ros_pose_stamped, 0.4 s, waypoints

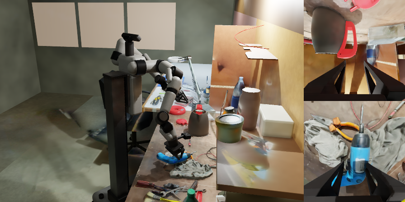R -77 -583 56, 31 -3 -95, -16 -99 -2, 54. L 349 -242 191, 57 -60 -56, 72 69 -1, 48. Base. Camera -1031 -1512 868, 60 72 -34, 77 -64 0
right_pose: {position: {x: -0.0773, y: -0.5830, z: 0.0564}, orientation: {x: 0.984, y: -0.082, z: 0.158, w: 0.003}}
right_gripper: {position: 0.0536}
left_pose: {position: {x: 0.3494, y: -0.2421, z: 0.1905}, orientation: {x: 0.344, y: 0.814, z: -0.187, w: 0.428}}
left_gripper: {position: 0.0481}
base: {forward: 0.0000, left: 0.0000, turn_left: 0.000}

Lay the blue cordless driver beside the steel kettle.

right_pose: {position: {x: -0.0763, y: -0.5842, z: 0.0806}, orientation: {x: 0.984, y: -0.081, z: 0.159, w: 0.004}}
right_gripper: {position: 0.0124}
left_pose: {position: {x: 0.3492, y: -0.2400, z: 0.1886}, orientation: {x: 0.343, y: 0.816, z: -0.184, w: 0.426}}
left_gripper: {position: 0.0499}
